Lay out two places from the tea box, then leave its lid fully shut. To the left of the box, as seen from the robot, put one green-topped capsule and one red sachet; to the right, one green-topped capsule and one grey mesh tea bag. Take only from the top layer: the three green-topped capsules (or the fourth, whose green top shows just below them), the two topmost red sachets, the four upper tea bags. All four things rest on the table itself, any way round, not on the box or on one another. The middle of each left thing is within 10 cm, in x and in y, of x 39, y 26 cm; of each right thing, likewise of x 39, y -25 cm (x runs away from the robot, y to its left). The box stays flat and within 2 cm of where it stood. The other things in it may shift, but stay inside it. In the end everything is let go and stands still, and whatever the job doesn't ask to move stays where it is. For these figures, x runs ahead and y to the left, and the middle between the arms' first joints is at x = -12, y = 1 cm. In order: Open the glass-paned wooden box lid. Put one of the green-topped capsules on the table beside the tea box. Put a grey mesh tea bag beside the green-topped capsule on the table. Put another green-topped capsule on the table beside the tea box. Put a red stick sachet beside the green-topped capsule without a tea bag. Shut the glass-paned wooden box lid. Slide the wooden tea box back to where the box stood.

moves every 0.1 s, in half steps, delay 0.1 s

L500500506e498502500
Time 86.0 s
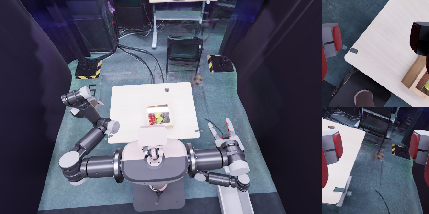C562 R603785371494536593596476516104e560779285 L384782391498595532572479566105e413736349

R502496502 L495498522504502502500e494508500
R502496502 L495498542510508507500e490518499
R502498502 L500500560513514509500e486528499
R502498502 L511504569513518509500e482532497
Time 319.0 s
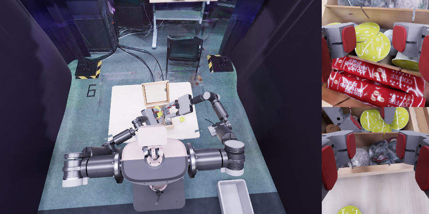C562 R516836418437577510498486599068e604759355 L497852417537579548538534414048e417776324

hold
hold
hold
hold
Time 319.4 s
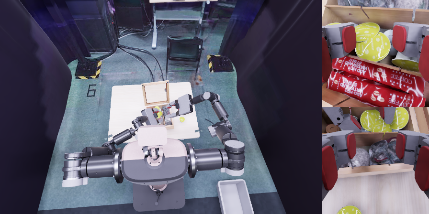C562 R516836418437577510498486599069e604759355 L497852417537579548538534414048e417776324

hold
hold
hold
hold
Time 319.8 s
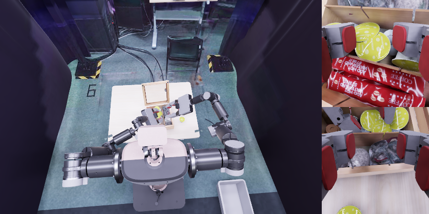C562 R516836418437577510498486599071e604759355 L497852417537579548538534414049e417776324

hold
hold
hold
hold
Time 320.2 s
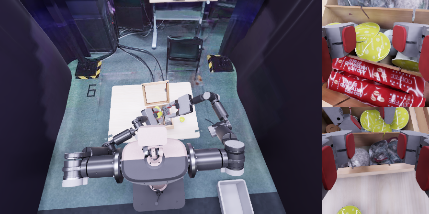C562 R516836418437577510498486599070e604759355 L497852417537579548538534414049e417776324

hold
hold
hold
hold
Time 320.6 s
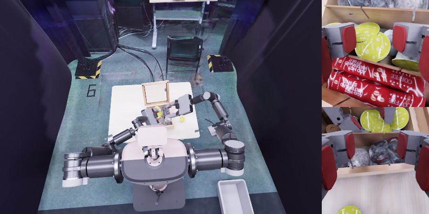C562 R516836418437577510498486599069e604759355 L497852417537579548538534414049e417776324

hold
hold
hold
hold
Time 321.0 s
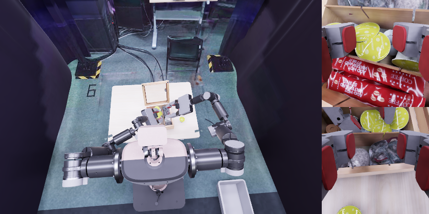C562 R516836418437577510498486599068e604759355 L497852417537579548538534414049e417776324

hold
hold
hold
hold
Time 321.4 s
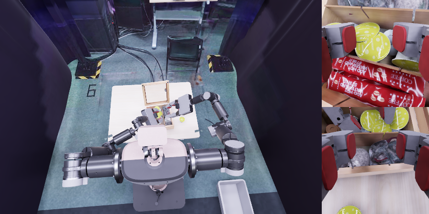C562 R516836418437577510498486599068e604759355 L497852417537579548538534414049e417776324

hold
hold
hold
hold
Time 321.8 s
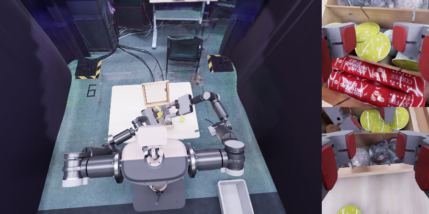C562 R516836418437577510498486599069e604759355 L497852417537579548538534414049e417776324

hold
hold
hold
hold
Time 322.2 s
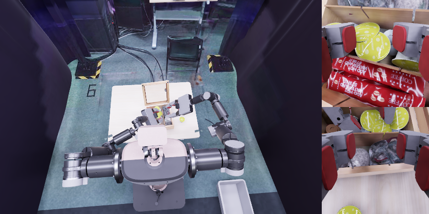C562 R516836418437577510498486599070e604759355 L497852417537579548538534414049e417776324

hold
hold
hold
hold
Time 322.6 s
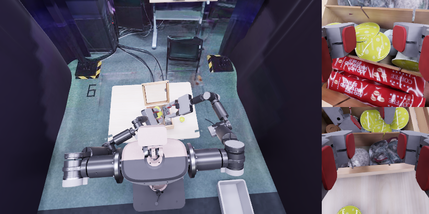C562 R516836418437577510498486599070e604759355 L497852417537579548538534414049e417776324

hold
hold
hold
hold
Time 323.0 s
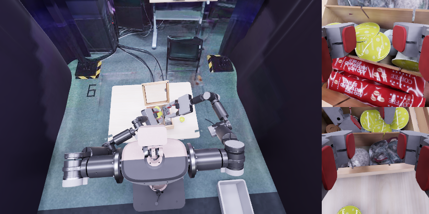C562 R516836418437577510498486599069e604759355 L497852417537579548538534414049e417776324

hold
hold
hold
hold
